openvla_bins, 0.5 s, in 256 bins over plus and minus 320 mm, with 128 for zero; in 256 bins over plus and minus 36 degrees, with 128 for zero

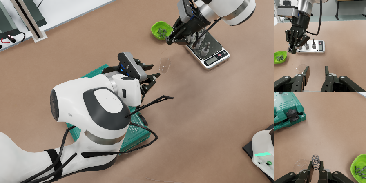R 134 -210 847, -63 37 68, -5 -90 44, 18. L 51 -65 676, 75 -21 63, 52 77 -36, 36. Camera 810, 1 -43 -90

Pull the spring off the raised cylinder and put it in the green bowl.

125 111 145 123 193 158 1 110 145 115 127 130 133 101
